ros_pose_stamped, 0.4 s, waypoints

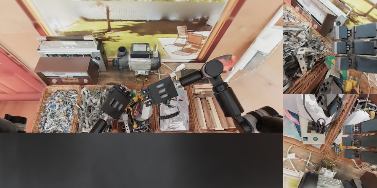R 361 -113 151, 37 -25 -89, -34 -93 11, 44, tips -112 -62 133, -110 -113 134, -85 -132 134, -63 -152 127. L 374 122 138, 42 39 -82, 88 3 47, 0, tips -114 76 122, -83 77 102, -58 93 107, -37 112 100. Base. Head 0 63. Camera 42 0 864, 46 -1 -89, 0 -100 1
right_pose: {position: {x: 0.3615, y: -0.1127, z: 0.1514}, orientation: {x: 0.960, y: -0.159, z: 0.209, w: 0.094}}
right_gripper: {position: 0.0443}
right_thumb: {thumb_x: -0.1116, thumb_y: -0.0619, thumb_z: 0.1332}
right_index: {index_x: -0.1095, index_y: -0.1128, index_z: 0.1337}
right_middle: {middle_x: -0.0855, middle_y: -0.1320, middle_z: 0.1339}
right_ring: {ring_x: -0.0630, ring_y: -0.1519, ring_z: 0.1273}
left_pose: {position: {x: 0.3741, y: 0.1222, z: 0.1380}, orientation: {x: 0.628, y: 0.718, z: 0.298, w: 0.033}}
left_gripper: {position: 0.0000}
left_thumb: {thumb_x: -0.1141, thumb_y: 0.0758, thumb_z: 0.1215}
left_index: {index_x: -0.0826, index_y: 0.0767, index_z: 0.1019}
left_middle: {middle_x: -0.0579, middle_y: 0.0932, middle_z: 0.1065}
left_ring: {ring_x: -0.0367, ring_y: 0.1119, ring_z: 0.0995}
base: {forward: 0.0000, left: 0.0000, turn_left: 0.000}
head: {pan: 0.000, tilt: 1.099}

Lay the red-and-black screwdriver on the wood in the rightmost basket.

right_pose: {position: {x: 0.3615, y: -0.1127, z: 0.1514}, orientation: {x: 0.960, y: -0.159, z: 0.208, w: 0.095}}
right_gripper: {position: 0.0434}
right_thumb: {thumb_x: -0.1116, thumb_y: -0.0615, thumb_z: 0.1335}
right_index: {index_x: -0.1093, index_y: -0.1125, index_z: 0.1337}
right_middle: {middle_x: -0.0861, middle_y: -0.1328, middle_z: 0.1340}
right_ring: {ring_x: -0.0627, ring_y: -0.1516, ring_z: 0.1273}
left_pose: {position: {x: 0.3742, y: 0.1302, z: 0.1694}, orientation: {x: 0.628, y: 0.718, z: 0.298, w: 0.033}}
left_thumb: {thumb_x: -0.1142, thumb_y: 0.0754, thumb_z: 0.1220}
left_index: {index_x: -0.0828, index_y: 0.0771, index_z: 0.1023}
left_middle: {middle_x: -0.0580, middle_y: 0.0934, middle_z: 0.1065}
left_ring: {ring_x: -0.0369, ring_y: 0.1121, ring_z: 0.0994}
base: {forward: -0.0001, left: 0.0002, turn_left: 0.001}
head: {pan: 0.000, tilt: 1.097}
